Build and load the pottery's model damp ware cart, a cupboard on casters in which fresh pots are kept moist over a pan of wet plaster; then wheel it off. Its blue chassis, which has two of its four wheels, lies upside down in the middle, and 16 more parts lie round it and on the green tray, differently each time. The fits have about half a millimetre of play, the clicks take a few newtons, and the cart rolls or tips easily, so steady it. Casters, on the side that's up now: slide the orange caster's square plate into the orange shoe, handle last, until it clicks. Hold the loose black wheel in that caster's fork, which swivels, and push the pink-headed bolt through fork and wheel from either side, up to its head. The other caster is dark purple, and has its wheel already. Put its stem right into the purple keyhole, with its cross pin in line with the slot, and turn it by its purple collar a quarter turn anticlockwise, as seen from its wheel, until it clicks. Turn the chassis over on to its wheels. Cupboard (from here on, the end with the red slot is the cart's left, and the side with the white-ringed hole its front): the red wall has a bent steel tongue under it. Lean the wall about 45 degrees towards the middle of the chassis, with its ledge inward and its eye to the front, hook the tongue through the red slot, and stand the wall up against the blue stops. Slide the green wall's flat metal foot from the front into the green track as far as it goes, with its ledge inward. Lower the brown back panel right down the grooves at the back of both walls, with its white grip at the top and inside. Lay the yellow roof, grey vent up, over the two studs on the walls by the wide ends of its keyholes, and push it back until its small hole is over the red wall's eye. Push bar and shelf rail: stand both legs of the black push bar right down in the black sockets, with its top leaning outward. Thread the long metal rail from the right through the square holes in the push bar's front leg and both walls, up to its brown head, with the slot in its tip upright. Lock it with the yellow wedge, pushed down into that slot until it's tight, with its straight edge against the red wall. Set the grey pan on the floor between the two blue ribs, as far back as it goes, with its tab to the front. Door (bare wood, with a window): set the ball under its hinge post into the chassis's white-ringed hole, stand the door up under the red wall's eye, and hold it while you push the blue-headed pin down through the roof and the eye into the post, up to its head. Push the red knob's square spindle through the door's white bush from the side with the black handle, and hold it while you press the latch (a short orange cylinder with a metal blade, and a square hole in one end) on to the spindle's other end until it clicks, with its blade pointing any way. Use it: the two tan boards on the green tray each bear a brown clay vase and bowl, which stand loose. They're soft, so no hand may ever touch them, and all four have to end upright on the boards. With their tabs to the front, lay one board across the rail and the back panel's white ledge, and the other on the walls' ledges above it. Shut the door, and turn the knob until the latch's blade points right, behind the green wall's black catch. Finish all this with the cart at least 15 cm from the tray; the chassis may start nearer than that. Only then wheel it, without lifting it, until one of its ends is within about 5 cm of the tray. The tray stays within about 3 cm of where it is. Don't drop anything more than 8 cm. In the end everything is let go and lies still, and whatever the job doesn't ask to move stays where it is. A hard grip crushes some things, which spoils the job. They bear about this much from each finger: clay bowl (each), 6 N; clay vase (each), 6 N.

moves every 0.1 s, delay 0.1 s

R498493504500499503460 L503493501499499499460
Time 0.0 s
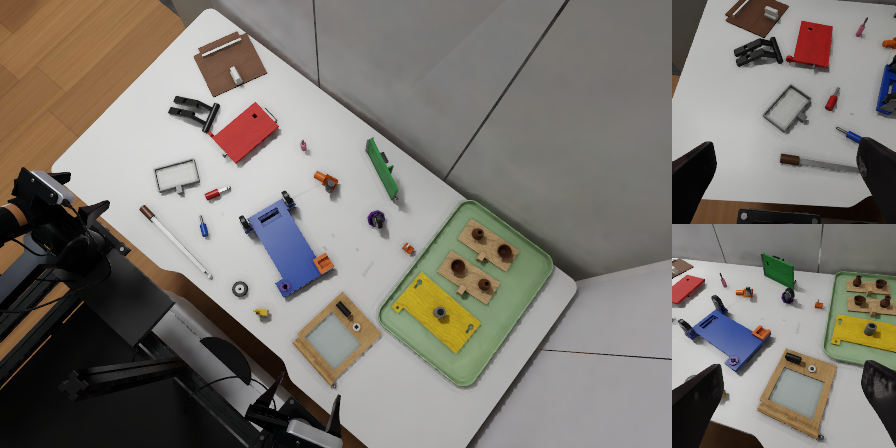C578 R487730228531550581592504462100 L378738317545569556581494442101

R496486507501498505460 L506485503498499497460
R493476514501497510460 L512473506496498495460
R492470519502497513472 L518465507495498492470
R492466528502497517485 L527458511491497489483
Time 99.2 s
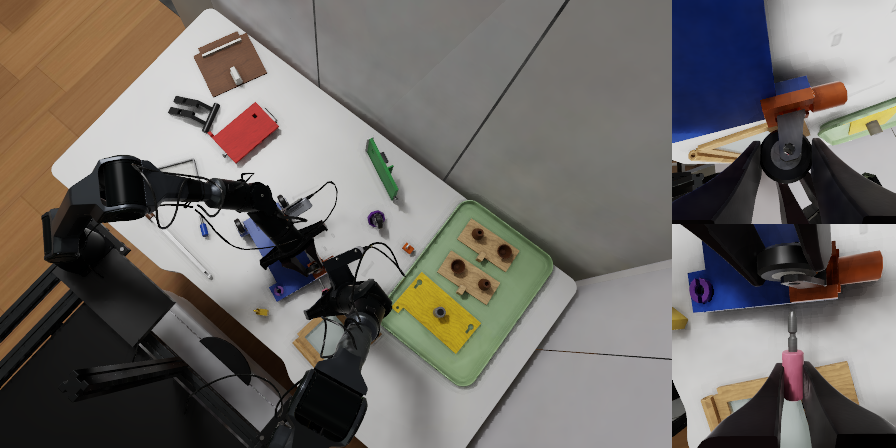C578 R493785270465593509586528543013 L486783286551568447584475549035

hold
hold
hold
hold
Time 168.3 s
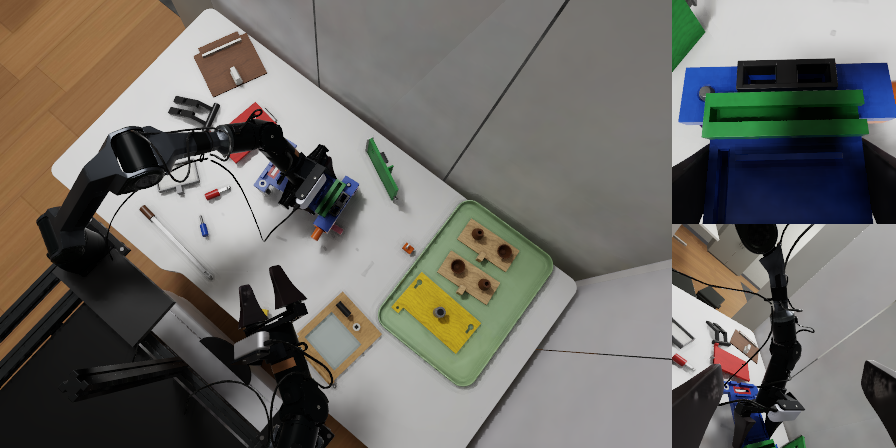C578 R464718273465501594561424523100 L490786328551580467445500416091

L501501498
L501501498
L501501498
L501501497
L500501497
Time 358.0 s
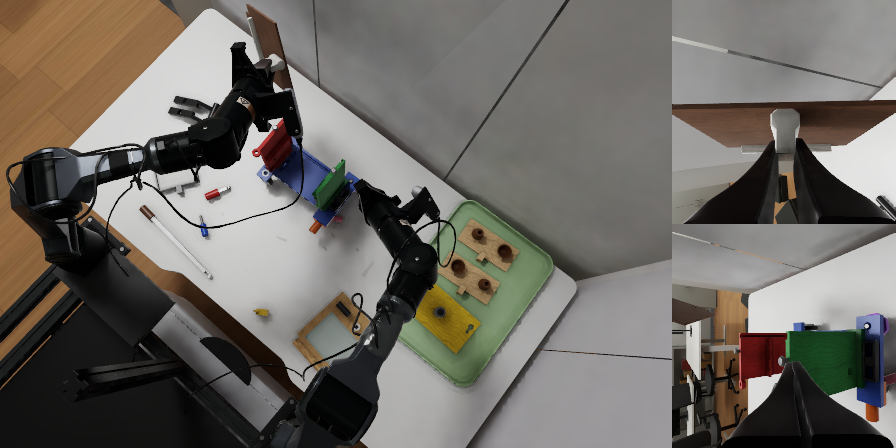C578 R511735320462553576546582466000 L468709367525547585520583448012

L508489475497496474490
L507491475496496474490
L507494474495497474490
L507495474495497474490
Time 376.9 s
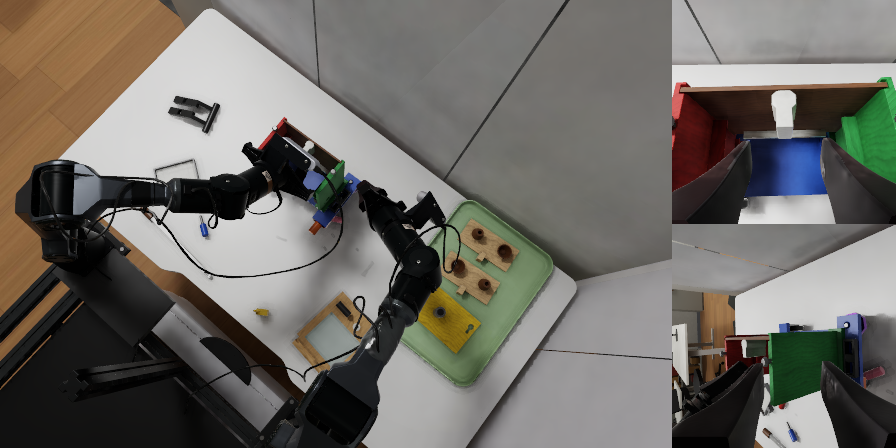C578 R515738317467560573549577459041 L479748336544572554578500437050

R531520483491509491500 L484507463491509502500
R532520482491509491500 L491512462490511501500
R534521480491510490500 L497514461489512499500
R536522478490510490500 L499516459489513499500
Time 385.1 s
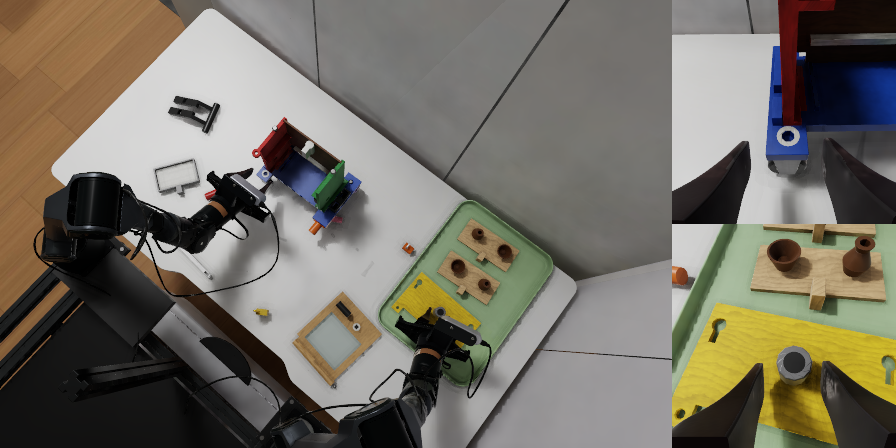C578 R556790261531571563589501455041 L455781338552549569580501439051

R503504504 L504505503
R504504505 L504506503
R504505505 L504507504
R503504505 L503507503
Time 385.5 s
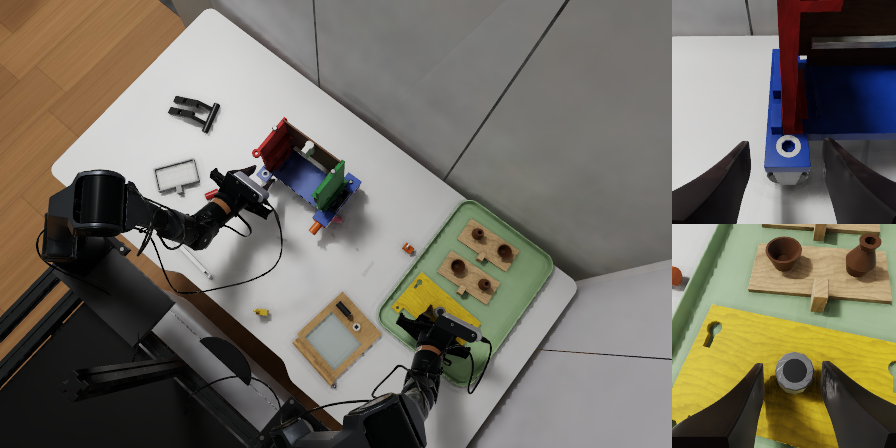C578 R556791262531571563589501455041 L457782339553549570580501439051

R502502503500500499460 L502506501499500500460
R501501502500500499460 L501505499499500500460
R501500501500500499473 L500503499499500500462
R501500500500500499476 L500502500499500501471
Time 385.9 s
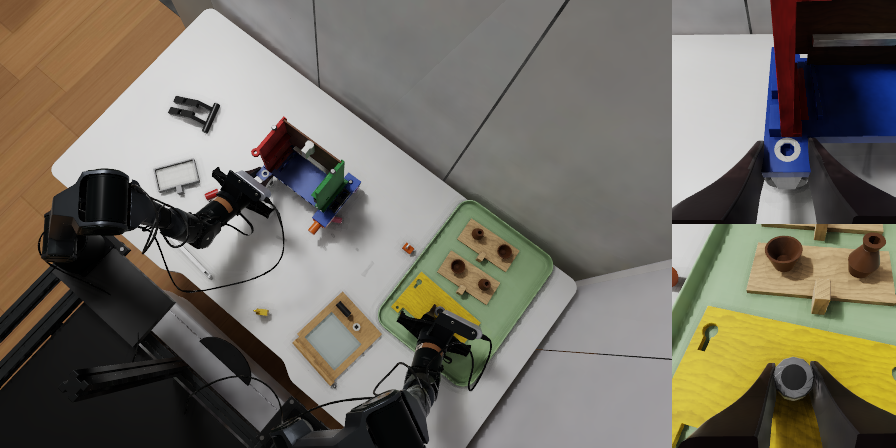C578 R557792263531571563589501455024 L457783340553549569579501439030

R501499500500500499476 L500502500499500501471
R500500500500500499476 L500502499499500501471
L500502499
L500502499
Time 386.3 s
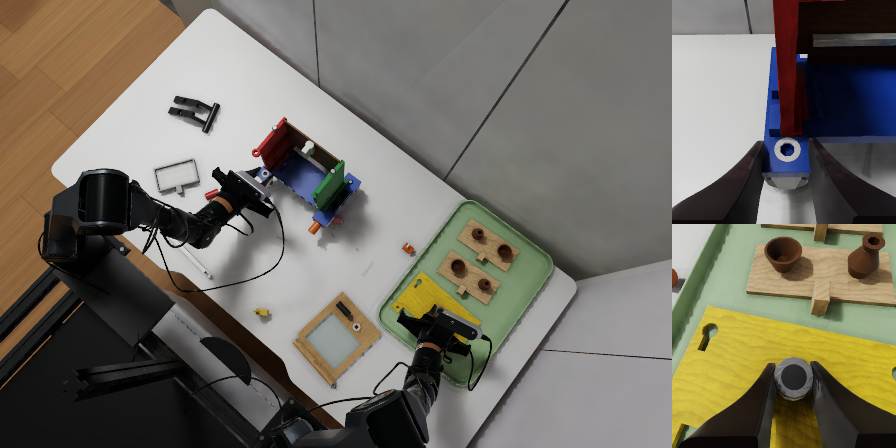C578 R557792263532571563589500455024 L457783340553549569579501439030

L500502499
L500502499
L500502499
L500502499
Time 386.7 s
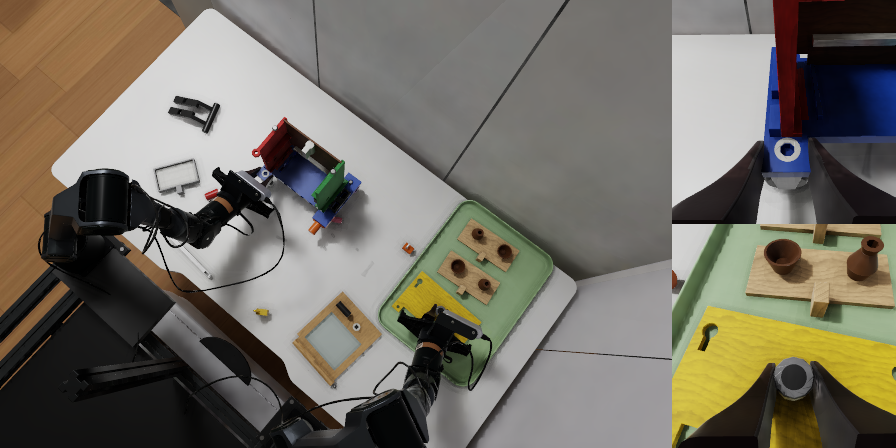C578 R557792263532571563589500455024 L458783340553549569579501439030

L500502500
L499502500
L499502500
L499502500
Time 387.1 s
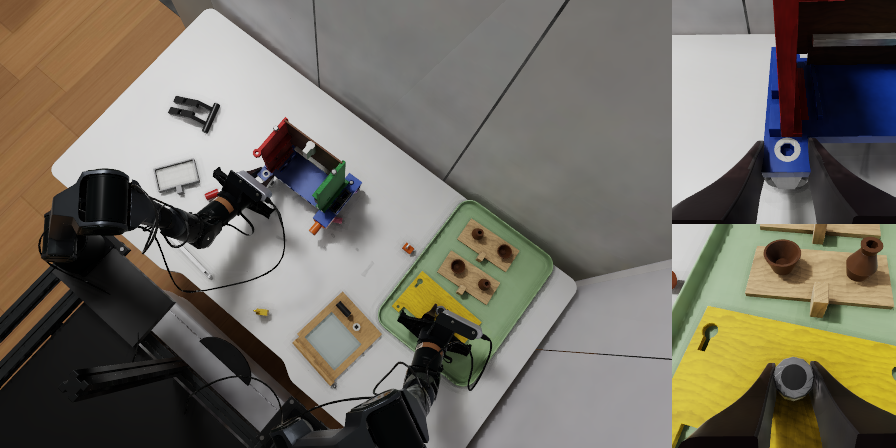C578 R557792263532571563589500454024 L458783340553549569579500439030

L499502500
L499502499
L499502500
L499502500
L499502500
L499502500
L498502500
L499501500
L499501500
L499502500
L499502500
L499502500
L499502500
L498502500
L498501500
R500485499 L499501500
R499470498
R497453499500501501490 L499501500
R496441502501503501490 L499501500
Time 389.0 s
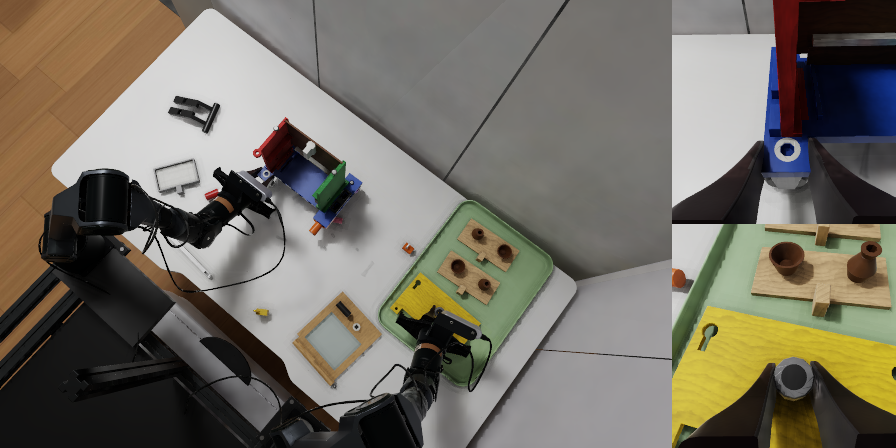C578 R556788262531572562590499455024 L458783340553549569579500439030

R487455507502506501490 L499501500
R478471513502508500490 L499501500
R476487516502509500490
R478494516502510500490
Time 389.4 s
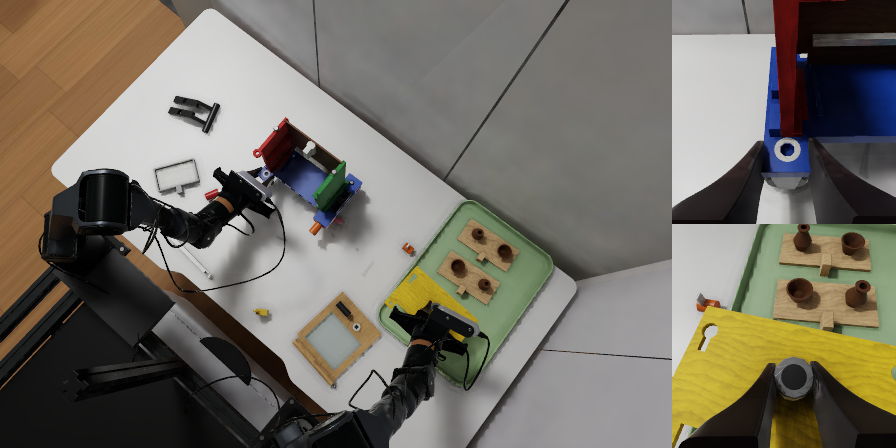C578 R550776265533572561588500452024 L458783340553549569579500439030

R481482520502511500490
R480469525503511500490
R486464523503510499490
R492465519503508499490
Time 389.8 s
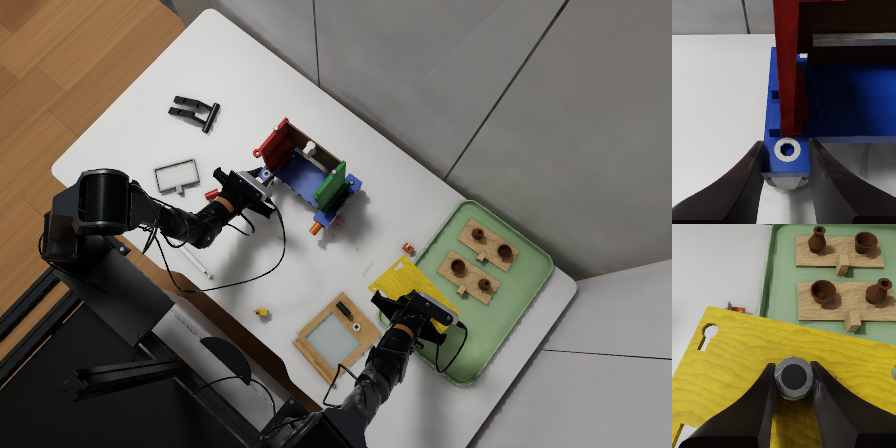C578 R542773270538573557584499445024 L458783340553549569579500439030

R498471515503506499490
R500475513504505499490
R498478513504502500490
R497480513504501501490
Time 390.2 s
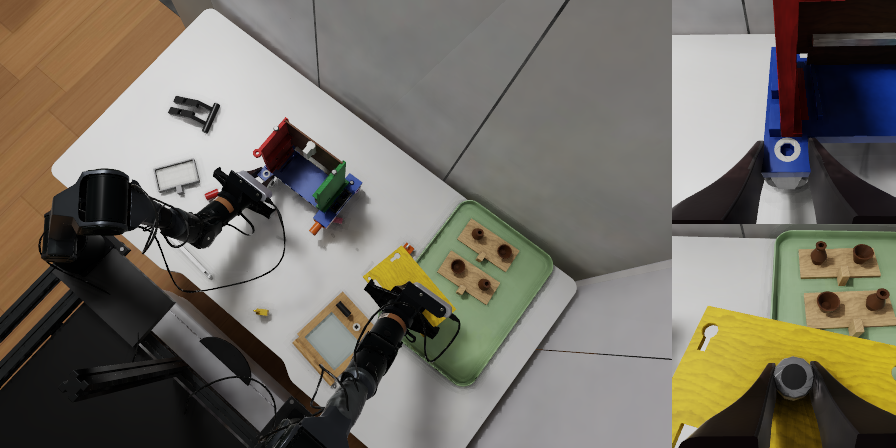C578 R539767273541573554580499440024 L458783340553549569579500439030

R496481513504500501490
R496483513505500501490
R497484511505501501490
R499485510504501501490
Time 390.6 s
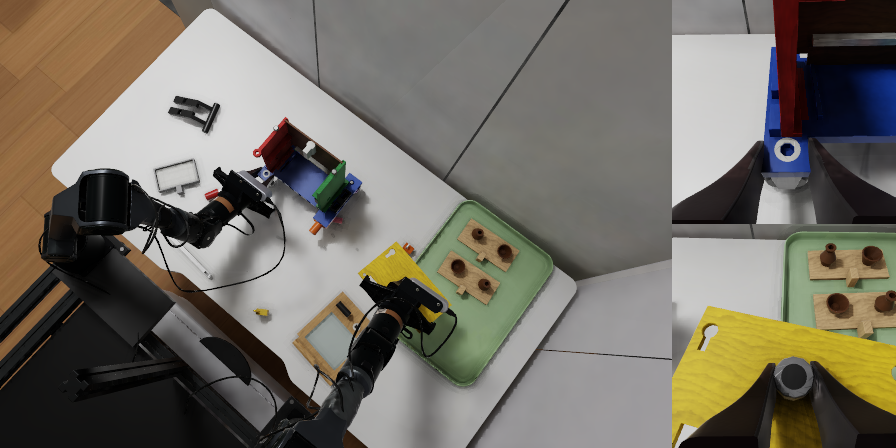C578 R536765275539574555581500442024 L458783340553549569579500439030

R501484509504502501490
R503483508503502500490
R505482508504503499490
R507481507504504497490
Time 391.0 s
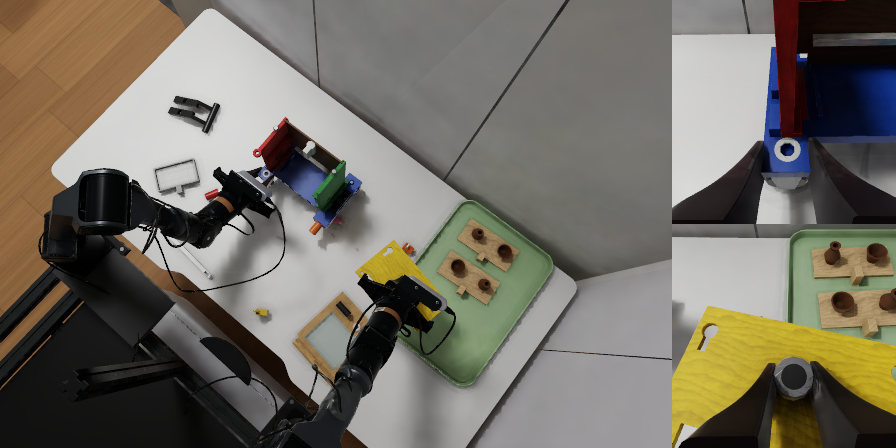C578 R535764276538575554581501442024 L458783340553549569579500439030

R509478508505503497490
R507480508504504496490
R508478509504505495490
R504474512504505496490
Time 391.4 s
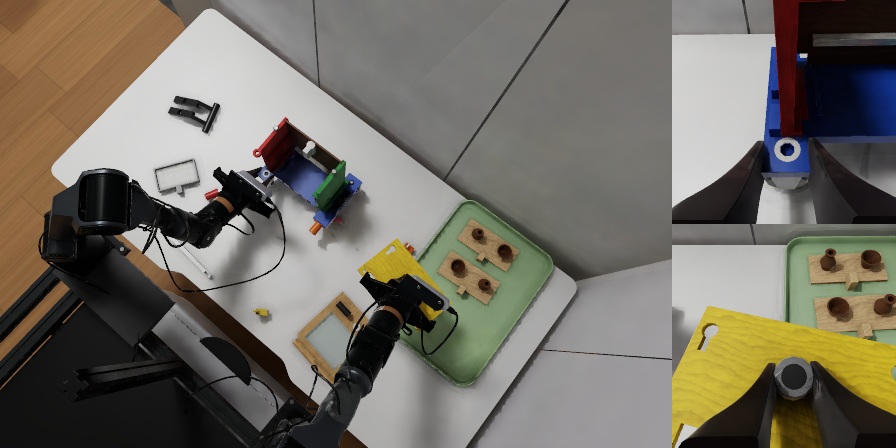C578 R536762276539575554580501440024 L458783340553549569579500439030

R500470515504505496490
R495454522505506497490
R491440527505507498490
R487430530505507499490
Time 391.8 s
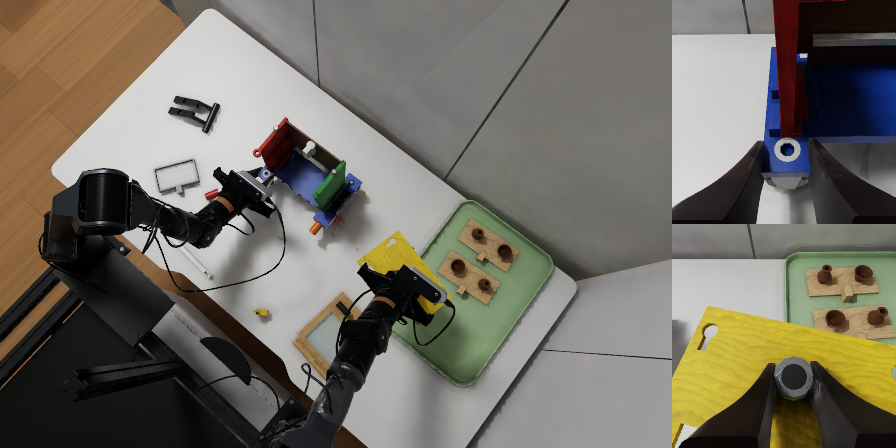C578 R535754280544573552578498437024 L458783340553549569579500439030

R484428530504507500490
R481431531503505501490
R478434532503505501490
R472442536503503502490
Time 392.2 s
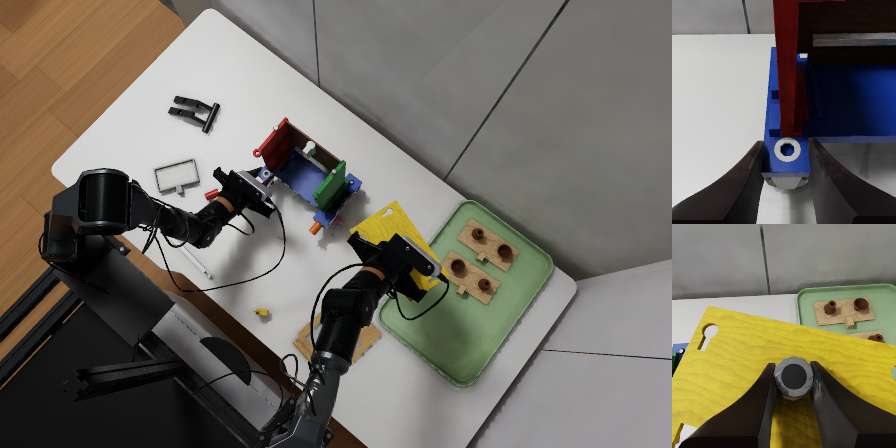C578 R531736289547572551575498433024 L458783340553549569579500439030

R468449538502502502490
R467462536502500502490
R468473533502499502490
R469480532503498502490
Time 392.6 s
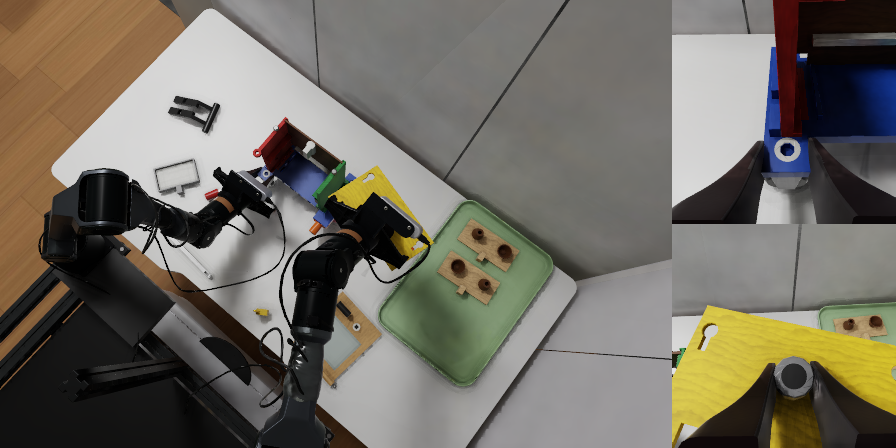C578 R519719303547572552575498434024 L458783340553549569579500439030

R479485522503499501490
R478491522503498501490
R475495524503497501490
R470496530504495501490
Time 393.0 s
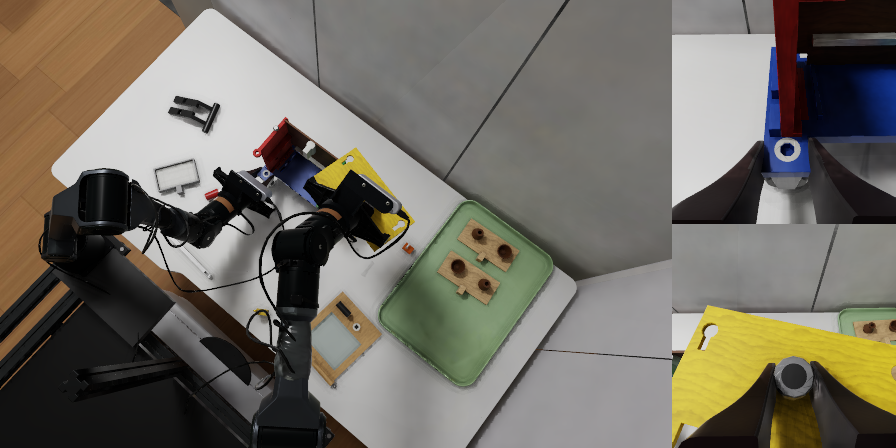C578 R512718310544572553578498437024 L458783340553549569579500439030

R478494522504497501490
R479497521504496501490
R476500524504495501490
R471503529504493500490
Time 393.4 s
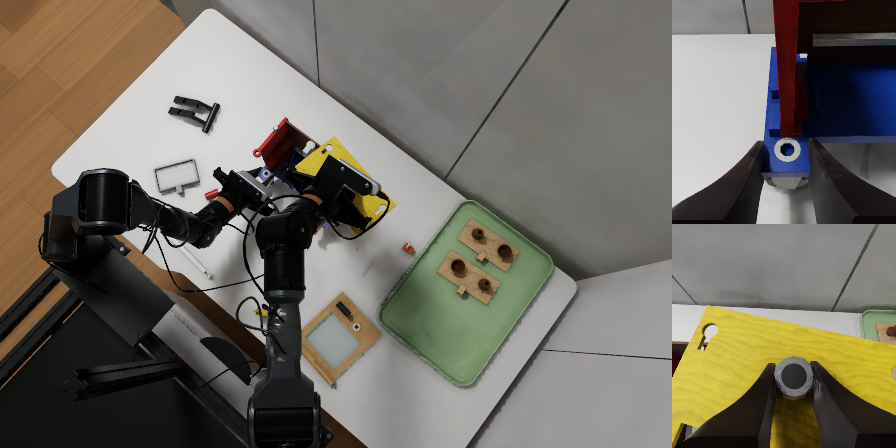C578 R502721318540573555582498443024 L458783340553549569579500439030

R477499524505495501490
R476499524506495501490
R475500526506494501490
R469503530506493501490
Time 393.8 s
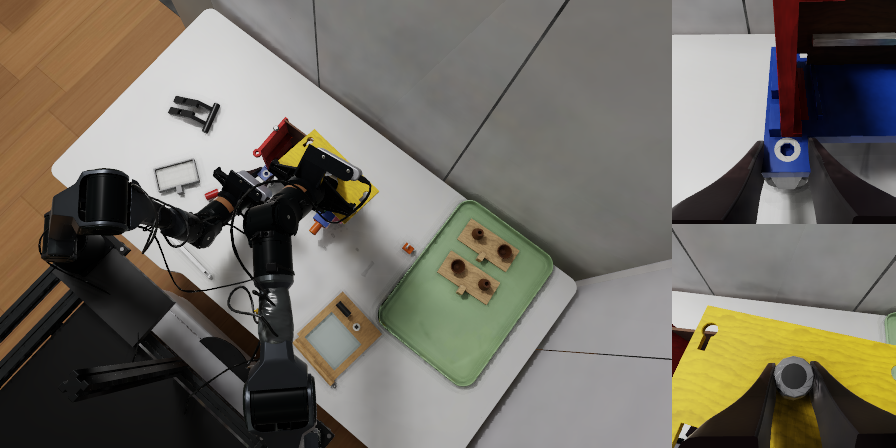C578 R494726324536574557586498449024 L458783340553549569579500439030

R477499524505495501490
R478500523505495501490
R480500522506496501490
R479501522506495501490
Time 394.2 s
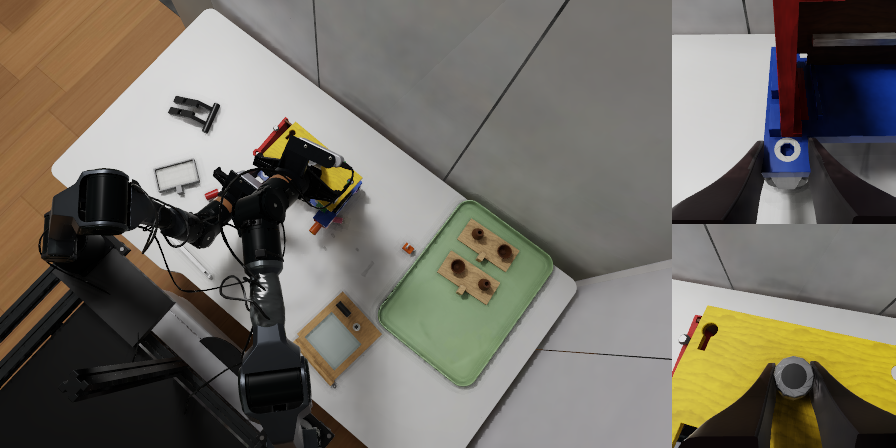C578 R487731330532574560589498455024 L458783340553549569579500439030

R480500520505496501490
R484497518505496501490
R490492514506498501490
R494493511506499501490
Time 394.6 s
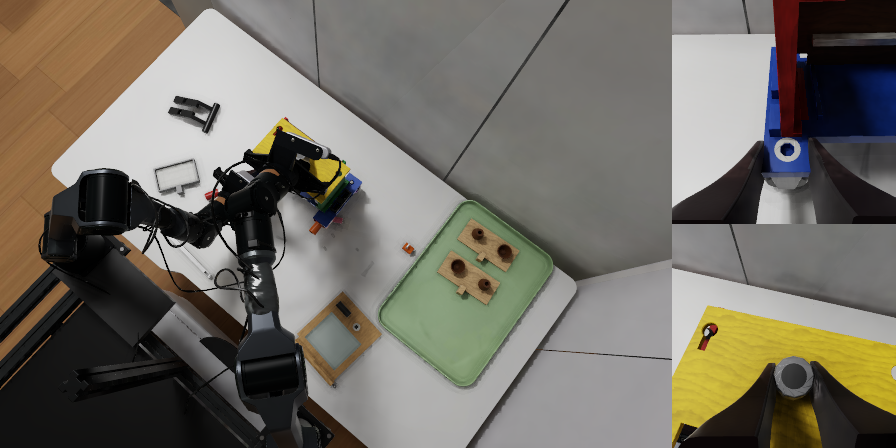C578 R481735335528574561592498460024 L458783340553549569579500439030

R496494509505500502490
R496496507505500501490
R497498506504500501490
R497499506504500501490
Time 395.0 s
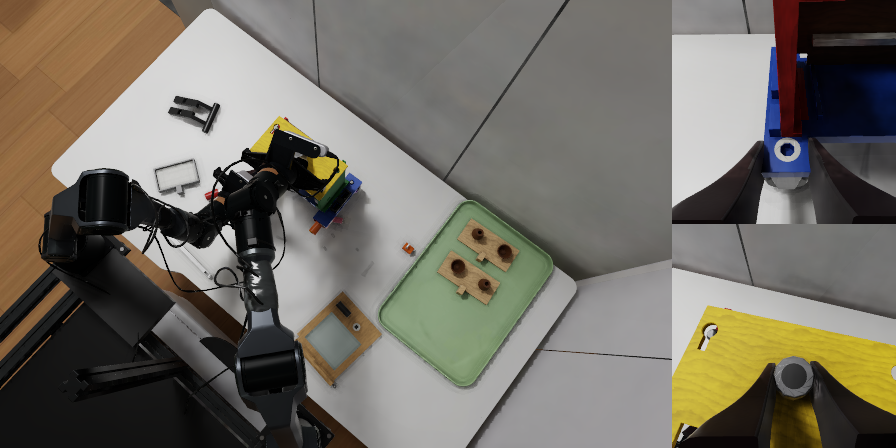C578 R480737336527573563592499461024 L458783340553549569579500439030

R497499506504500501490
R497498506504501501490
R497496506504501501490
R498493505504501501490
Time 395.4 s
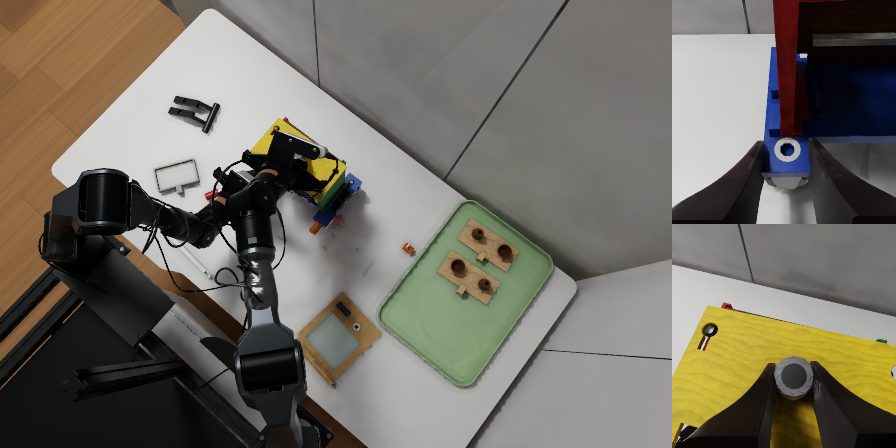C578 R480739337527573563592499461024 L458783340553549569579500439030

R498492504504500501490
R499492504504500501490
R499492504504500501490
R500491503503501501490
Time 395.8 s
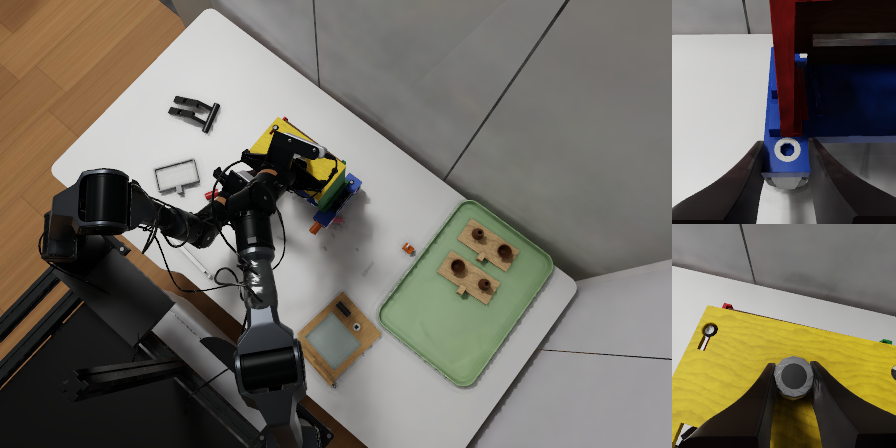C578 R479740337527572564592500462024 L458783340553549569579500439030

R500491503503501501490
R500491503503501501490
R500491502503501501490
R500491503503501501490
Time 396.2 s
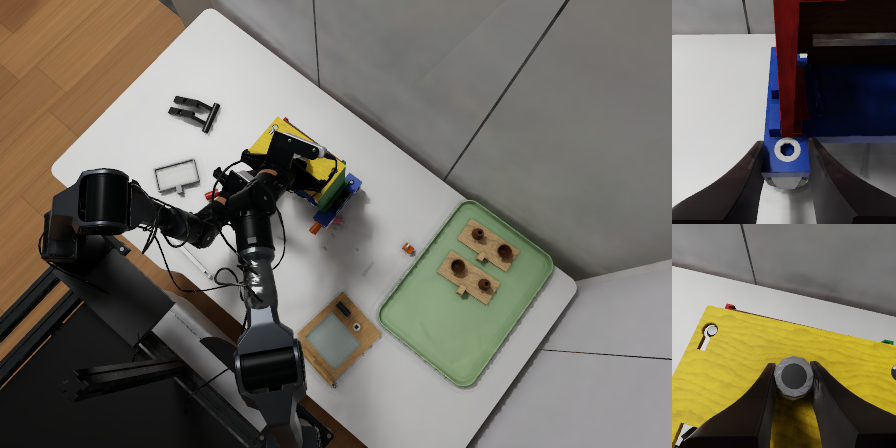C578 R479740337527572564592500462024 L458783340553549569579500439030

R500491503503501501490
R500490503503501501490
R500490503503501501490
R500491503503501501490
R500490503503501501490
R500490503503501501490
R500491503503501501490
R500491503503501501490
R500491503503501501490
R500490503503501501490
R500490503503501501490
R500491503503501501490
R500491503503501501490
R500491503503501501490
R500491503503501501490
R500491503504502501490
R500492504505502500490
R500494503504501500490
R499497503
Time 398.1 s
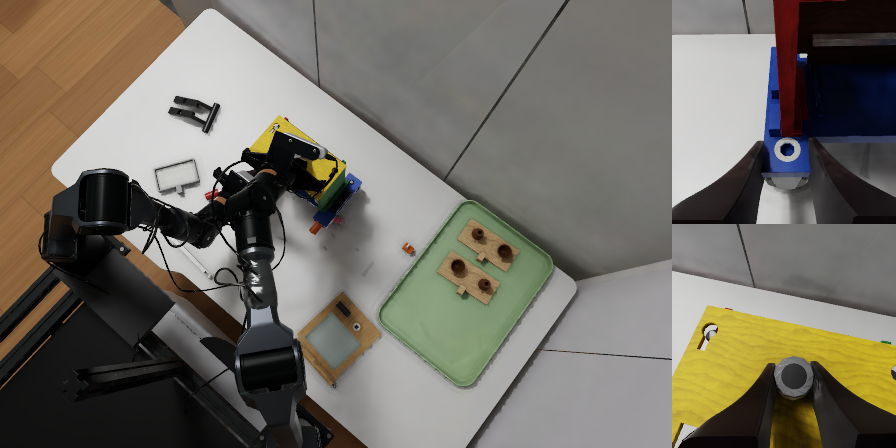C578 R480739338528571565592501460024 L458783340553549569579500439030

R498500501
R498501501
R499502500
R499502500
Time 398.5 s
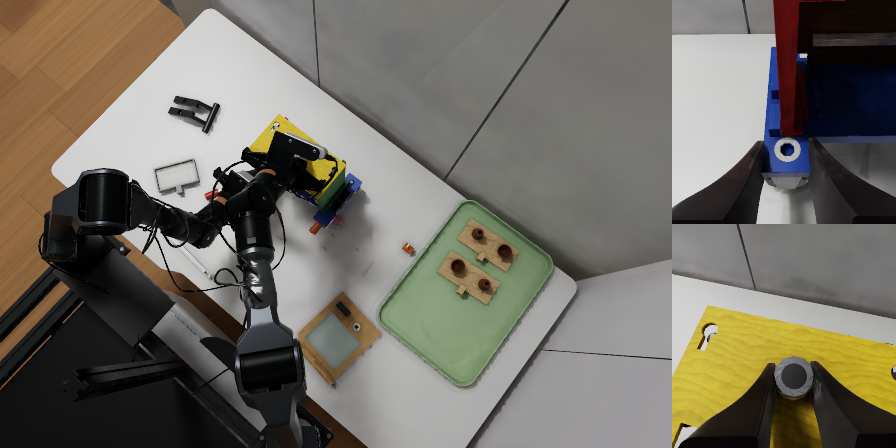C578 R480739338528571565592501460024 L458783340553549569579500439030

R499503500
R499503501
R499503500
R499502500
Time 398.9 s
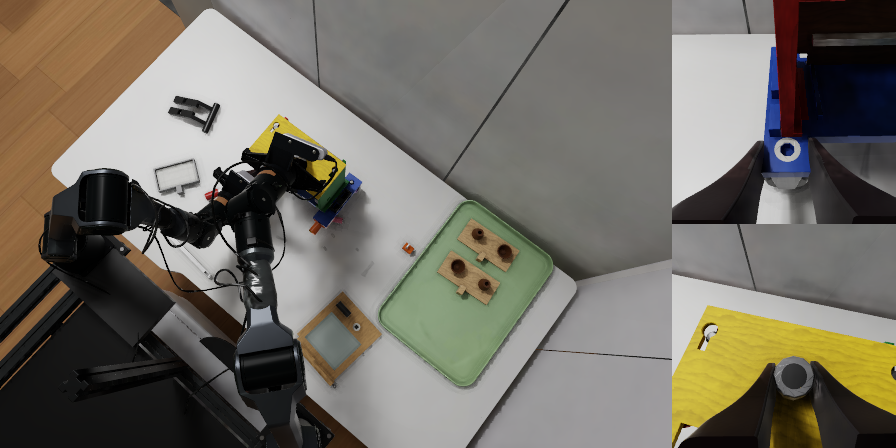C578 R479740338528570566592501460024 L458783340553549569579500439030

R499502500
R499502500
R499502500
R499502500
R499502500
R499502500
R499502500
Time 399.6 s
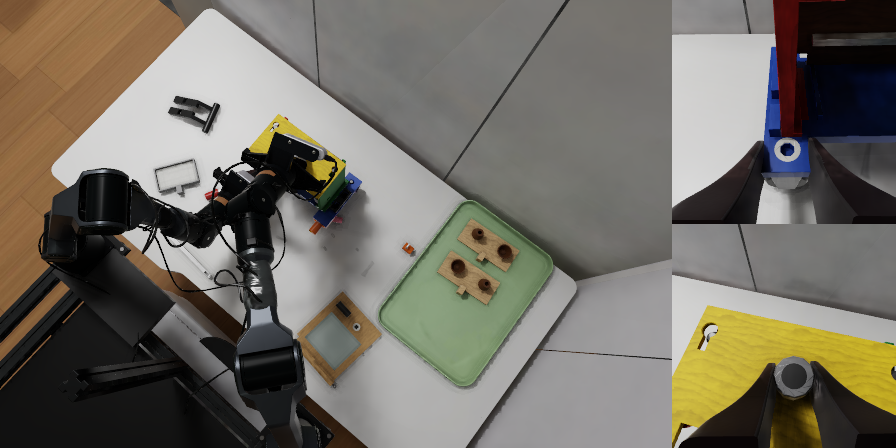C578 R479740338528569566592501461024 L458783340553549569579500439030

R500502500
R500502499
R500502499
R500502499
R500502499
R500502499
R500502499
R500502500
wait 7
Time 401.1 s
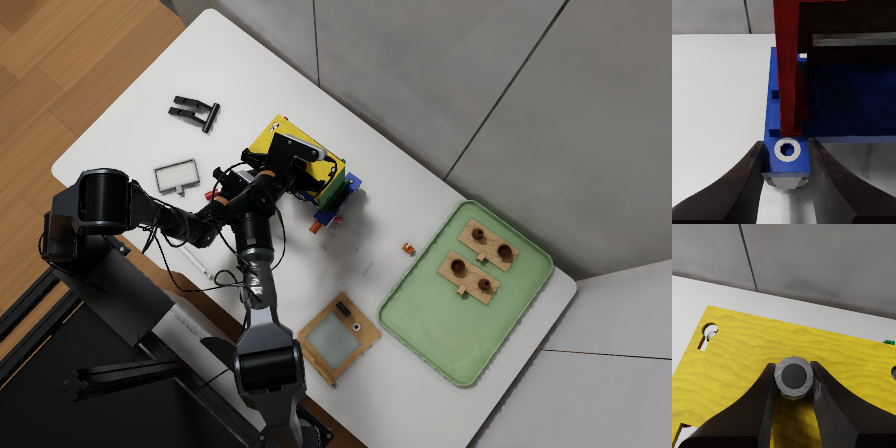C578 R479740338527569567592502460024 L458783341552549569580500439030

hold
R500500499
R500500498499499500490
R500500498
R500500497498499500490
R500500498
R501499499
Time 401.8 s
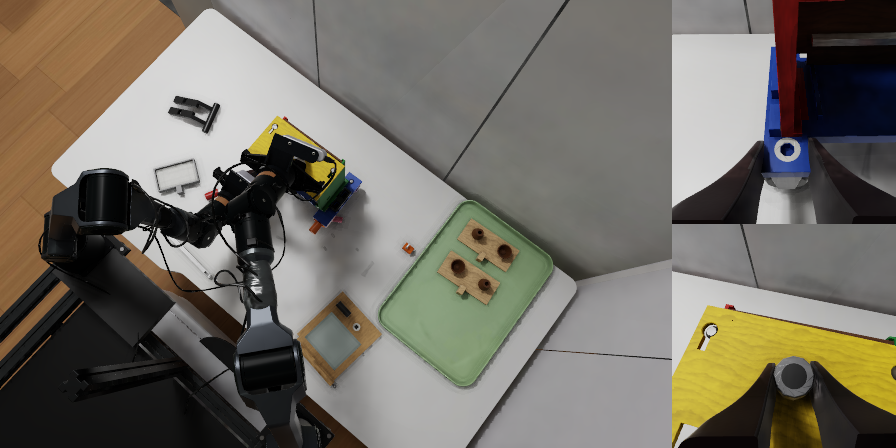C578 R479741338527571566592502461024 L458783341552549569580500439030

R502498499
R502498499
R502498499
R502497499
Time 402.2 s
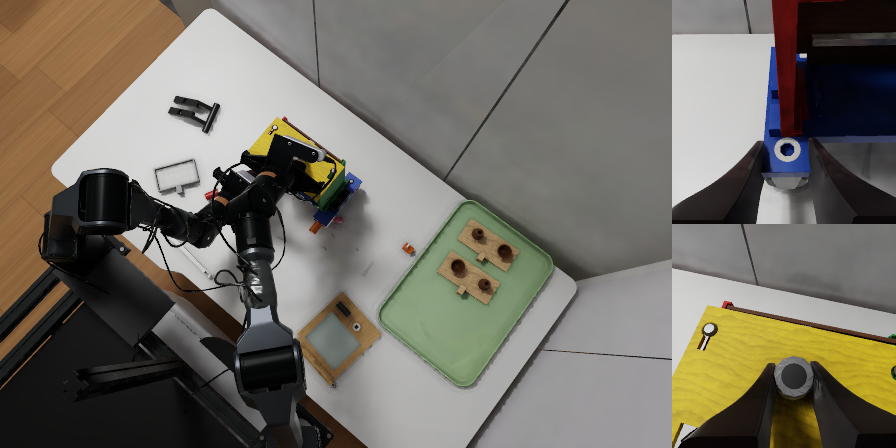C578 R479742338526571565592502461024 L458783341552549569580500439030

R502497500
R502496500
R502496500
R502496500
R502496500
R502496500
R502496500
R501497500
R501497500
R501497500
R501497500
R500497500
R500497500
R500497500
R501497500
R501497500
R501497500
R500497500
R500497500
R501497500
R501497500
R501497500
R500497500
R500498500
R500500500
R500501500
R501501500
R501501501
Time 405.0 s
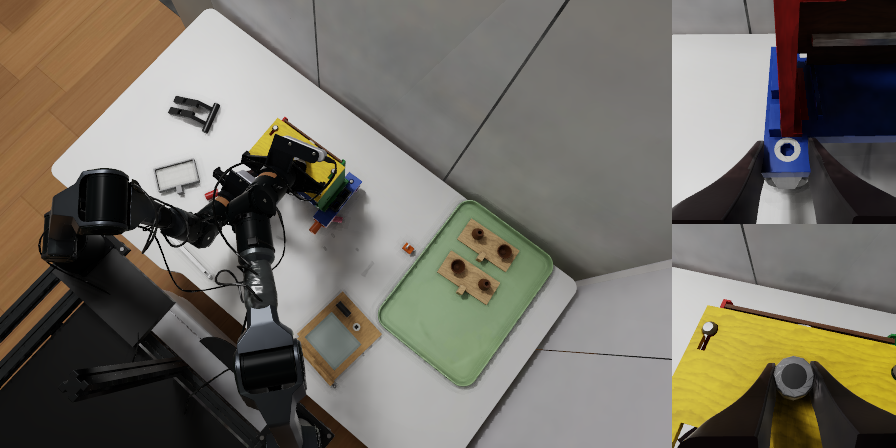C578 R479742337527571565592501461024 L458783341552550569580501439030

R502501502
R502501503
R502500504
R502500505
R503500506
R501500505
R500500504
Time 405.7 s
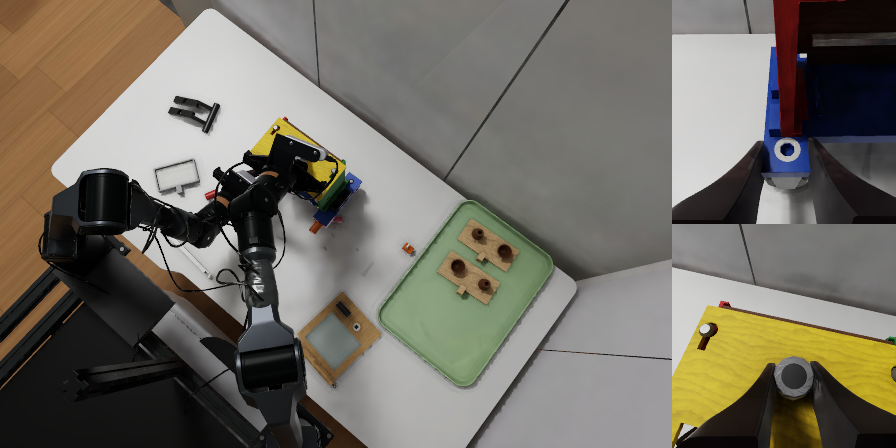C578 R480742338527571565592500461024 L458783341552550569580501439030

R500500503
R500500504
R500500503
R499500503
R499500503
R500500503
R500500503
R500500503
R499500503
R499500503
R499500503
R500500503
R500500503
R499500503
R499500503
R500500503
R500500502
hold
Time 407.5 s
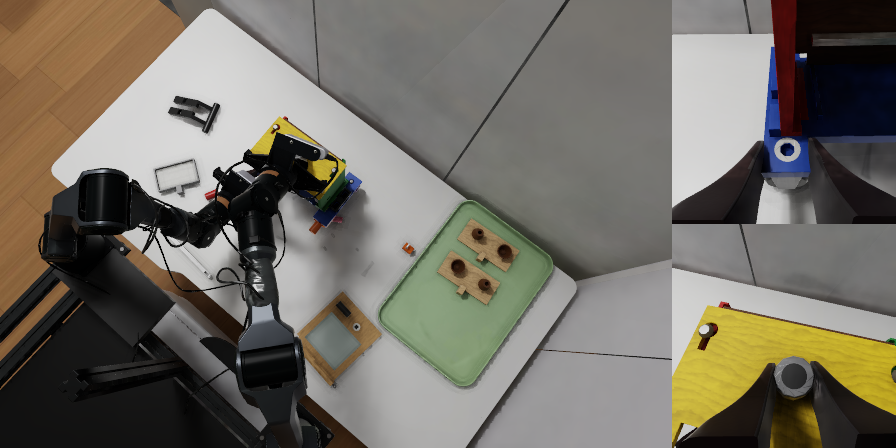C578 R480742338527571565592500462024 L458783341552550569580501439030

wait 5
R499500502
R500500503
R500500504
R500500504
R501500504
R503500504
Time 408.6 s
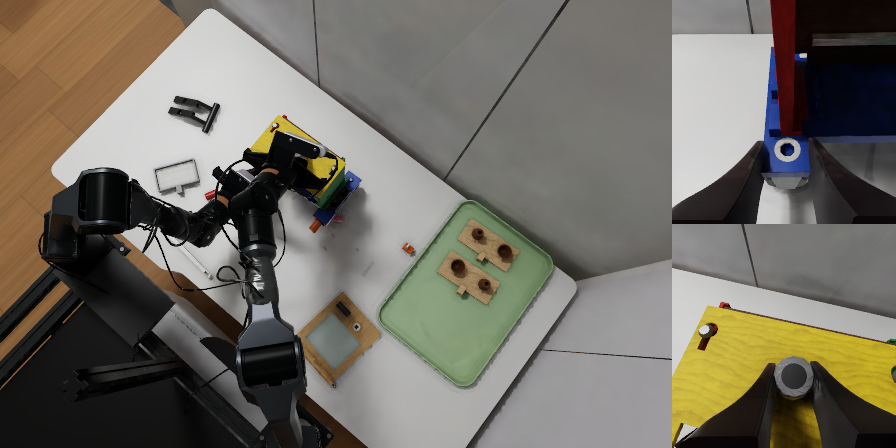C578 R479742339526571565593500462024 L457783341552550570580501440030

R504500504 L500500498
R505500504 L501500497
R506500504 L501500496
R507500504 L502500496
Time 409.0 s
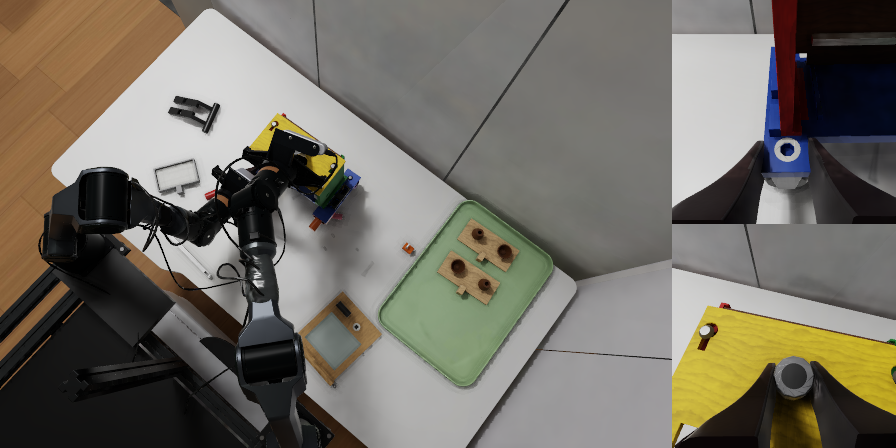C578 R479742340526571565593500463024 L457783342551550570581501441030

R508500504 L502500495
R508501504 L502500495
R509501503 L503500494
R509500502 L503500494
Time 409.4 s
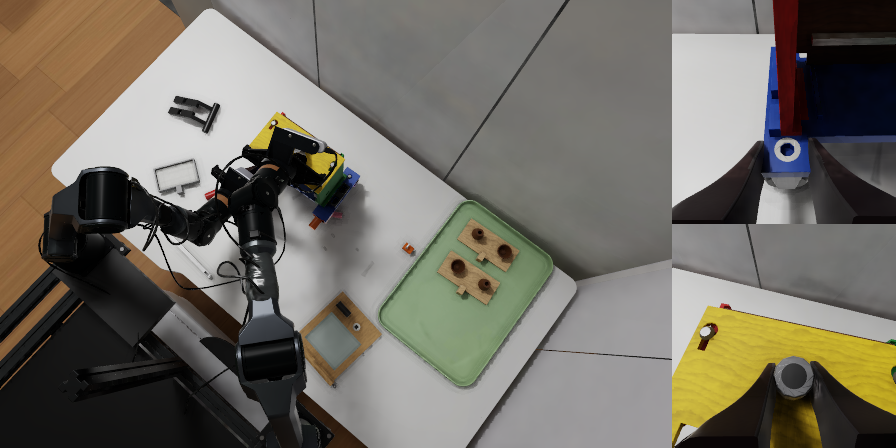C578 R479742341525571565593500463024 L457783342551550571581500441030

R509501502 L503500494
R509501502 L503500494
R509501502 L503500494
R509501501 L503500494
R509501501 L503500494
R509501501 L503500494
R508500501 L503500494
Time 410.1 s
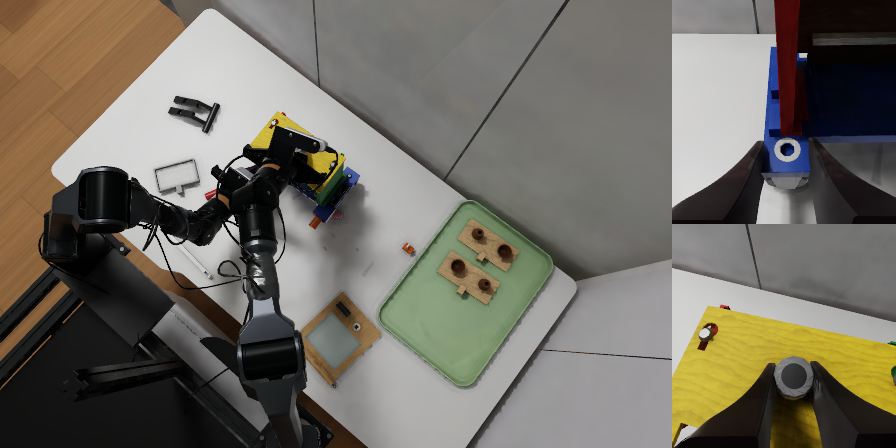C578 R479742342525571566593500464024 L457783342551550571581500441030

R507501501 L503500495
R504501500 L502500497
L500500498
hold
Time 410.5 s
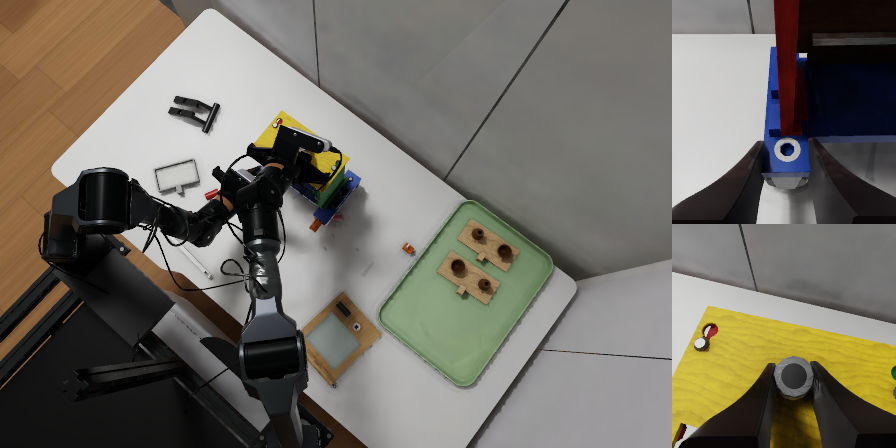C578 R481742342526571565593500463024 L457783341552550570580500440030

hold
R500501500500501500514
R500501500500501500511
R500501500499501500509
hold
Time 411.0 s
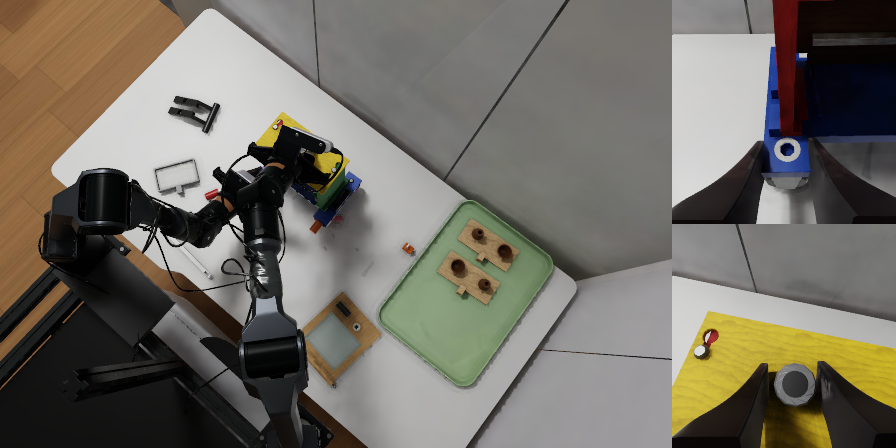C578 R481743342526571566592502461034 L458783341552550569580501440030

R498499498498498498500 L498501503
R498501496498498498500 L498500503
R498501496498498498500 L498500503
R498501496498498498500 L498500503
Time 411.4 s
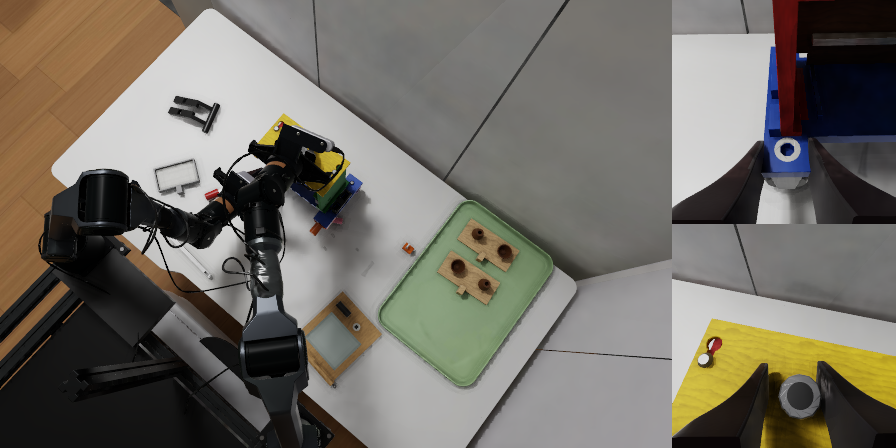C578 R482742343526570566592503460034 L458783340553550569579501439030

R497502496498498498500 L498500503
R497502496498498498500 L498500503
R497502496498498498500 L498500503
R497502496498498498500 L498500503
R497502495497499498500 L498500503
R498501496498499498500 L498500503
R499500496498499498500 L499500503
R499500496498499498500 L498500503
R499500496498499498500 L498500503
R499501496498499498500 L498500502
R499500496498499498500 L498500502
R499500497 L498500503
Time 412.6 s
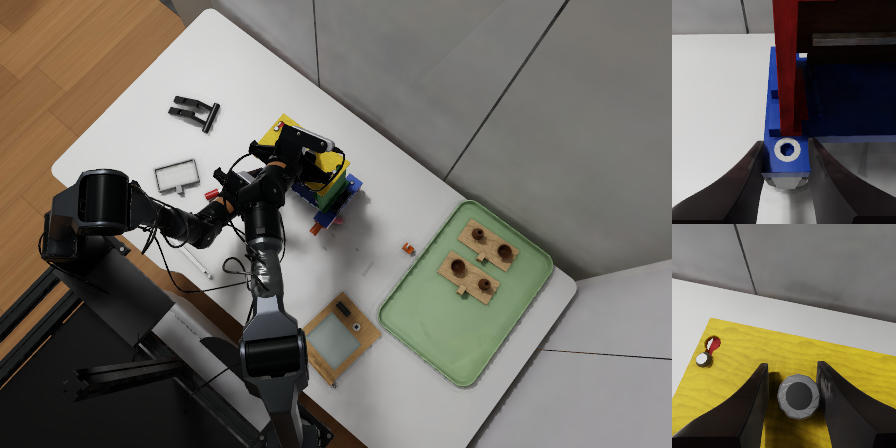C578 R482742343526570566592503461034 L458783340553550569579501439030

R499501497 L499500503
R499500497 L499500503
R499500497 L498500503
R499500497 L498500502
R499500497 L498500502
R499500497 L499500503
R499500497 L499500503
